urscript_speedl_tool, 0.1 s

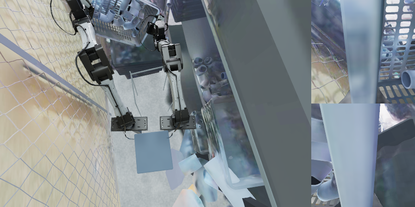R -20 886 793, -41 27 87, 79 58 19, 11. L -375 666 729, -22 32 92, 84 53 1, 11. Camera 1027, 2 97 24, 100 -2 0

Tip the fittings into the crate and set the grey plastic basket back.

speedl(in_tool([-0.060, 0.034, 0.005, -0.02, 0.26, -0.05]), a=5) # right
rq_move(255) # right
speedl(in_tool([-0.076, 0.034, 0.021, -0.02, 0.24, 0.00]), a=5) # left
rq_move(255) # left
